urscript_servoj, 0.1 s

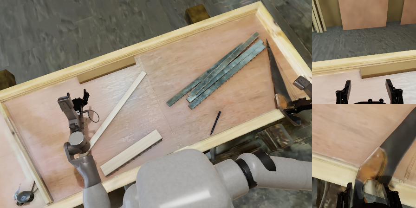R joints -61 59 61 -63 10 13 73, 145 -716 93, 29 10 -95, 30 -95 -1, 61. L joints 0 8 2 -103 -7 28 -6, 571 225 168, 95 -16 -27, -16 -99 3, 70. Camera 72 30 1124, 31 -13 -94, -38 -93 0
servoj([-1.0664, 1.0368, 1.0710, -1.1023, 0.1818, 0.2276, 1.2726]) # right
rq_move(34) # right
servoj([0.0042, 0.1461, 0.0377, -1.7900, -0.1264, 0.4943, -0.1020]) # left
rq_move(0) # left

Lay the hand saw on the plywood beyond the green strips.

servoj([-1.0640, 1.0193, 1.0622, -1.1297, 0.1823, 0.2419, 1.2554]) # right
